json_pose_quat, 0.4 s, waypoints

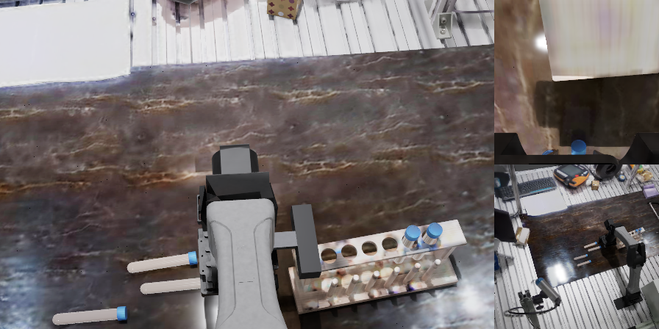R 423 38 27, 3 3 -100, -100 0 -3, 42. Camera 149 6 805, 50 -5 -86, -9 -100 0
{"arm": {"position": [0.423, 0.038, 0.027], "rotation": [0.018, -0.708, 0.706, 0.000], "gripper": 0.042}}

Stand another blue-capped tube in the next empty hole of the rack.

{"arm": {"position": [0.421, 0.037, 0.016], "rotation": [0.005, -0.708, 0.706, 0.008]}}
